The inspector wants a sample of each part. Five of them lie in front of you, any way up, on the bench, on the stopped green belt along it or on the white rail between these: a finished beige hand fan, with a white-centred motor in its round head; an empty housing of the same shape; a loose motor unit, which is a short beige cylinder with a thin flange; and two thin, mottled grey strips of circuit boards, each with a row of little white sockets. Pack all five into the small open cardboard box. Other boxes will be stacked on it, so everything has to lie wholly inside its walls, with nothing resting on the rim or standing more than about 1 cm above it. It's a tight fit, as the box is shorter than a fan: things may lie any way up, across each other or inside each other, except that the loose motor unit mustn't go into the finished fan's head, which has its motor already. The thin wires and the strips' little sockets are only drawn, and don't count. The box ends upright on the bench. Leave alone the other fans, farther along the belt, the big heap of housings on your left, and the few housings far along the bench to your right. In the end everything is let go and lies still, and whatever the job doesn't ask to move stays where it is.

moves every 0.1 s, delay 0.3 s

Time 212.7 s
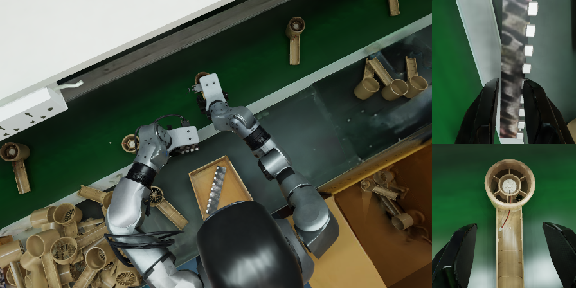C576 R494688338477567570595500531056e537659278 L473688290519598501515498401020e453635246

L532488474504545500490
L531489474504546500490
L531489475504545500490e507486505
L531490474504545500490e510484508
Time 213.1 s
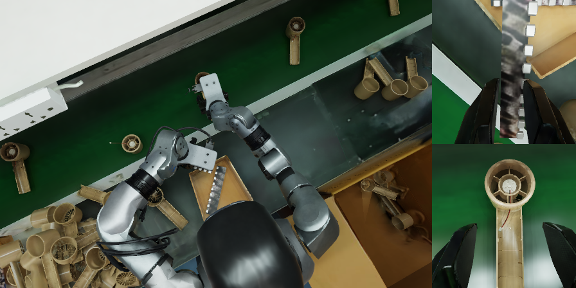C576 R494688338477567570595500531056e537659278 L484685279518598490467497406020e452631244

L527494474502541500490
L526496475501536499490
L519495484502526500490
L512495491503519500490
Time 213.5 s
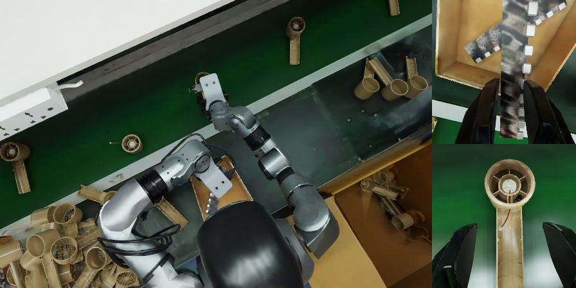C576 R494688338477567570595500531056e537659278 L495682267510598483419499442020e454628247

L505496498503509500490e506489502
L502496502503504500490e503489501
L500497502
L501497500
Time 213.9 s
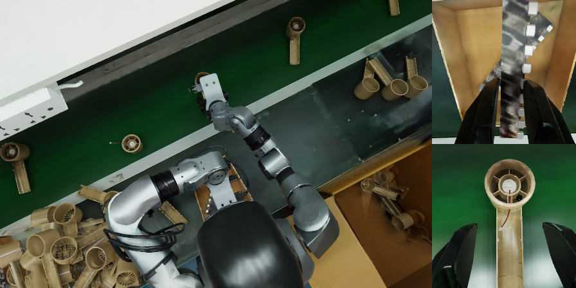C576 R494688338477567570595500531056e537659278 L501682262507598482407499463020e457628249

L501497502
L501497502
L501496502
L501496502
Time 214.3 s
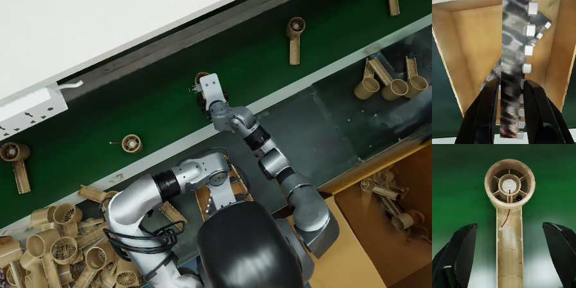C576 R494688338477567570595500531056e537659278 L500682262505598483406499466020e458626249

L501496503
L501496503
L501496503
L501496502
L501496502
L502508503
L503519505
L502529505
L499532507
L498532506
L498532507
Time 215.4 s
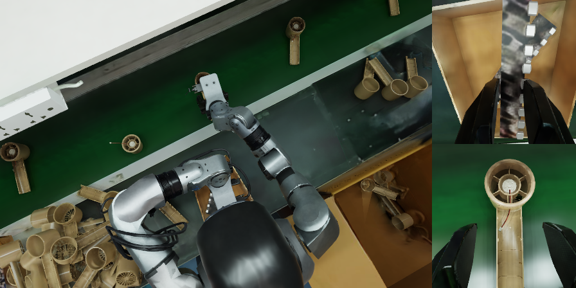C576 R494688338477567570595500531056e537659278 L502686261506598481406499467020e459629250

L498525506
L498519506
L497509506
L498503505
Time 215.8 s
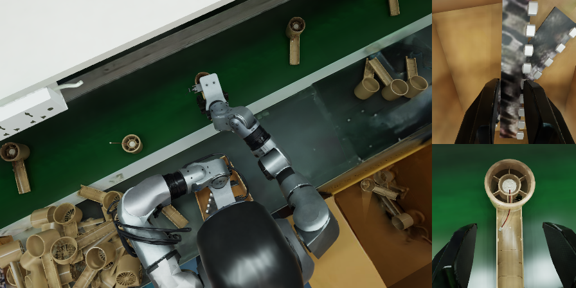C576 R494688338477567570595500531056e537659278 L502698261506598481406499466020e460635251

L498499504
L499498504
L499498504
L499498504
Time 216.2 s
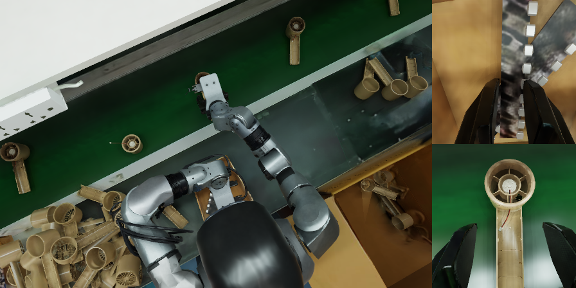C576 R494688338477567570595500531056e537659278 L502702262506598482406499466020e461638251

L499498504
L499498504
L499498504
L499498504
L499498504
L499498504
L499498504
L499498504501499500514
L499499503500500500511
L500498502500500499509
L500498502
L500498501
L500499502
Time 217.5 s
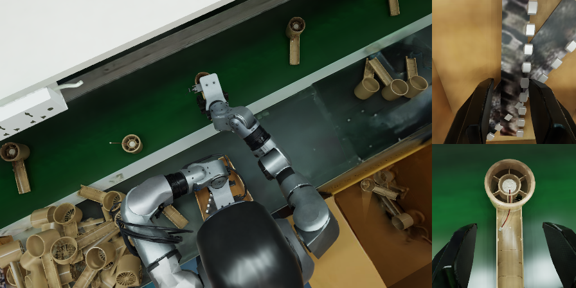C576 R494688338477567570595500531056e537659278 L501702262506598482406499466029e461638251

L501489502
L501479502
L502458501
L503444498
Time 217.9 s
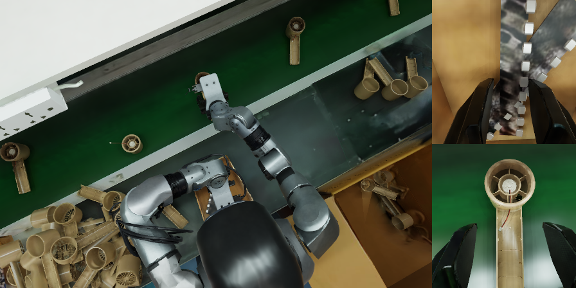C576 R494688338477567570595500531056e537659278 L501702262506598483406500466029e460637251

L483445495506498506511
L464454492511496514511
L445473486510491515516
L438487483507487512511
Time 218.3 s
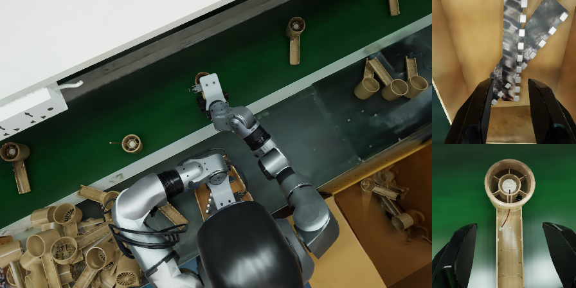C576 R494688338477567570595500531056e537659278 L499685264504599487406499465034e456627247

L434502478498481502511
L438511476492479493506
L450516477489480485500
L463516481489483482500
